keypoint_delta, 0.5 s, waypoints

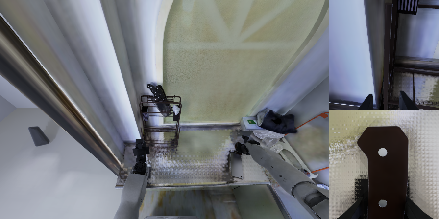R 611 920 416, 12 94 32, 94 -1 -34, 37. L -163 750 406, -14 26 96, 99 0 15, 25. Base. Camera 938, 0 72 69, 100 0 0

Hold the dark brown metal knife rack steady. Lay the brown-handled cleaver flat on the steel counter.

R504501498534499486465500511 L500500500500500500500500500 B500500500
